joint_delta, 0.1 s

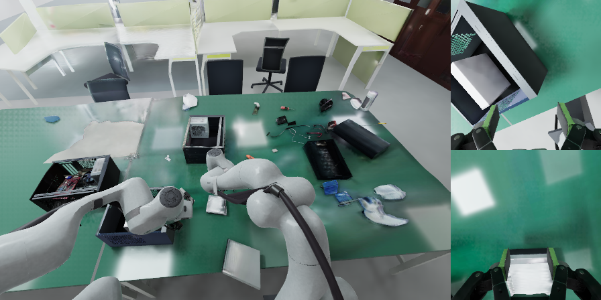R joints 12 37 14 -101 -11 136 48, 603 -37 54, 0 0 -100, -28 -96 0, 60. L joints -72 -40 40 -155 48 111 -22, 350 192 241, 22 27 -94, -61 -71 -35, 87. Camera -45 -58 1095, 69 -3 -73, -7 -100 -2

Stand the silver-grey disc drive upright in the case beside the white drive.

R500500500500500500500499 L473473446457522504486501
